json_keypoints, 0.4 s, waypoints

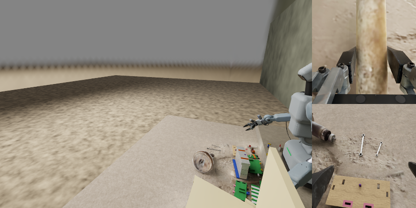R 427 -343 344, 80 20 -56, 24 -97 0, 101. L 304 644 56, 43 27 -86, 53 -85 0, 40. Camera 602 1836 1219, 44 -86 -28, -89 -45 0
{"right": {"points": [331.1, -366.5, 411.1, 412.9, -284.1, 343.3, 441.9, -402.0, 343.8]}, "left": {"points": [252.9, 612.2, 159.2, 320.4, 618.9, 55.7, 288.6, 669.6, 55.6]}}

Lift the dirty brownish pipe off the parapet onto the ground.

{"left": {"points": [250.9, 611.1, 142.3, 306.8, 634.4, 38.3, 296.2, 651.4, 38.3]}}
